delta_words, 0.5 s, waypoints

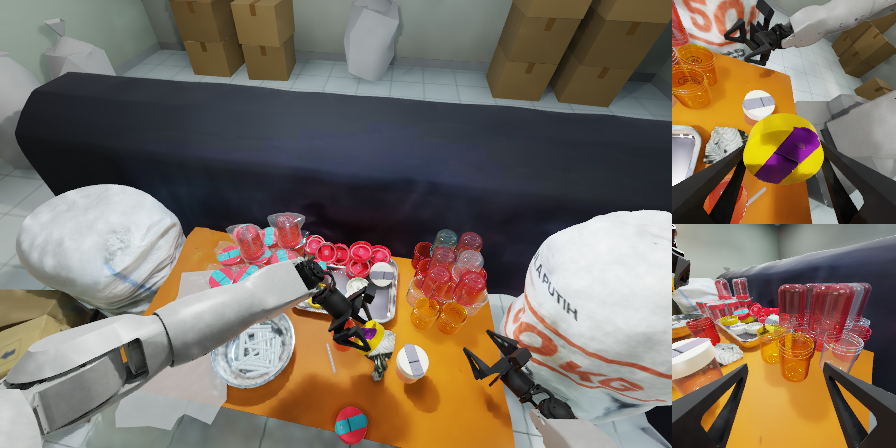R 389 840 301, -53 8 84, 85 2 53, 89. L 75 736 282, 70 55 -46, -24 -42 -87, 80. Base. Camera 965, 0 75 66, 100 0 0

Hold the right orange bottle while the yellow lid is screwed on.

R right 12 down 28 away 4 tipnear 1 cw 2 tipright 1 open 1 L left 2 tipaway 6 cw 2 tipleft 1 close 41 B500500500
